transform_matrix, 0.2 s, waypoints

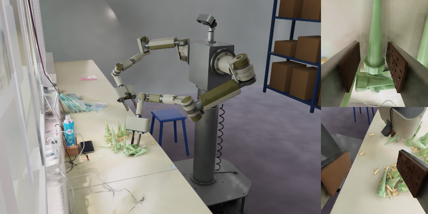R 470 -198 180, -20 74 -64, 96 27 1, 62. L 514 26 22, 25 29 -92, -75 67 1, 33. Camera 941 1679 888, -32 -88 -34, -94 34 0
right matrix: -0.175 0.964 -0.202 0.470 0.617 0.267 0.740 -0.198 0.767 0.005 -0.642 0.180; gripper: 0.062
left matrix: -0.617 -0.747 0.249 0.514 -0.688 0.665 0.290 0.026 -0.382 0.008 -0.924 0.022; gripper: 0.033

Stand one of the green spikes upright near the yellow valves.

right matrix: -0.175 0.964 -0.200 0.472 0.619 0.266 0.739 -0.201 0.765 0.005 -0.644 0.179; gripper: 0.063
left matrix: -0.617 -0.747 0.249 0.514 -0.688 0.665 0.291 0.026 -0.383 0.008 -0.924 0.018; gripper: 0.031
